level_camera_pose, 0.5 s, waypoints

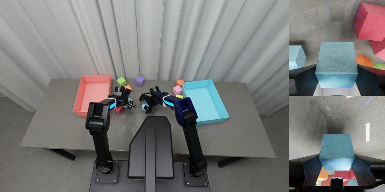R 4 1037 562, -44 87 20, -45 -2 -89, 48. L -140 979 557, 20 88 43, -90 -1 44, 48. Camera 1102, -1 85 53, 100 2 0
R501759390456587520455498411048 L465745389520588543410499544048

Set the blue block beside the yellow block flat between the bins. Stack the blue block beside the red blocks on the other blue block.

R502766391457588522452498412029 L466744389522588543411500546029
